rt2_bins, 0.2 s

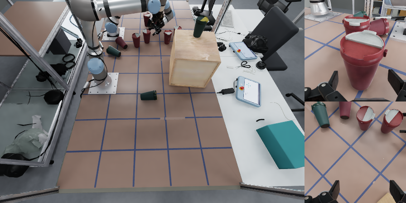R 462 -63 351, -20 21 -96, 73 68 0, 89. L 443 249 100, -78 -46 -42, -50 87 0, 88. Camera 422 -1121 993, 2 48 -87, 100 -2 1

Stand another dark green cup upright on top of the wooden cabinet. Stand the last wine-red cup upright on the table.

0 128 128 128 128 128 128 0 128 128 128 128 128 128 0
